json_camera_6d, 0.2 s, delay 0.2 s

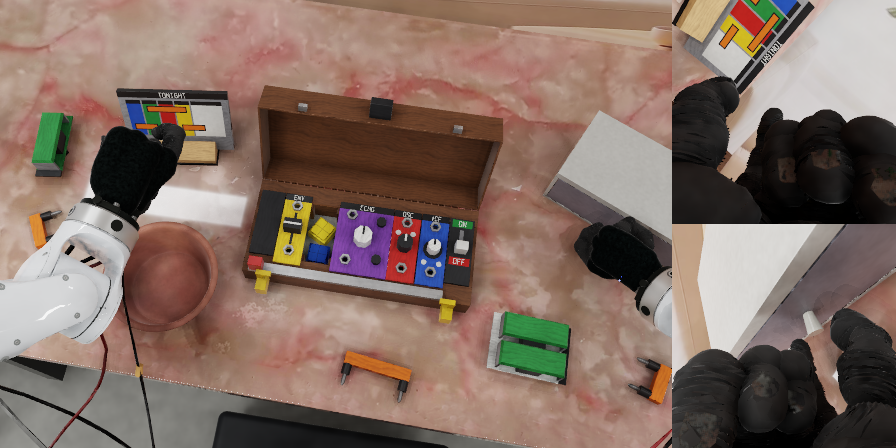R 419 20 989, 33 -12 93, 79 57 -21, 31, tips 10 -124 199, 7 -169 198, 8 -122 129, 21 -120 123, 31 -118 111. L -244 -98 874, 11 -18 98, 17 -97 -20, 33, tips -10 120 190, -10 168 192, -1 122 126, 9 123 120, 18 125 101. Camera 957, 0 -38 -93
{"right": {"position": [0.419, 0.020, 0.989], "rotation": [0.508, -0.812, -0.287, 0.794, 0.570, -0.210], "gripper": 0.031, "thumb": [0.010, -0.124, 0.199], "index": [0.007, -0.169, 0.198], "middle": [0.008, -0.122, 0.129], "ring": [0.021, -0.120, 0.123], "little": [0.031, -0.118, 0.111]}, "left": {"position": [-0.244, -0.098, 0.874], "rotation": [-0.980, -0.183, 0.078, 0.165, -0.967, -0.195], "gripper": 0.033, "thumb": [-0.010, 0.120, 0.190], "index": [-0.010, 0.168, 0.192], "middle": [-0.001, 0.122, 0.126], "ring": [0.009, 0.123, 0.120], "little": [0.018, 0.125, 0.101]}}

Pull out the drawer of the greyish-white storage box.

{"right": {"position": [0.421, 0.020, 0.995], "rotation": [0.507, -0.813, -0.287, 0.794, 0.570, -0.210], "gripper": 0.000, "thumb": [0.020, -0.135, 0.192], "index": [0.012, -0.157, 0.192], "middle": [0.008, -0.122, 0.129], "ring": [0.021, -0.120, 0.123], "little": [0.031, -0.118, 0.111]}, "left": {"position": [-0.244, -0.098, 0.874], "rotation": [-0.980, -0.184, 0.077, 0.166, -0.966, -0.196], "gripper": 0.036, "thumb": [-0.009, 0.121, 0.189], "index": [-0.010, 0.168, 0.192], "middle": [-0.001, 0.122, 0.126], "ring": [0.009, 0.123, 0.120], "little": [0.018, 0.125, 0.100]}}
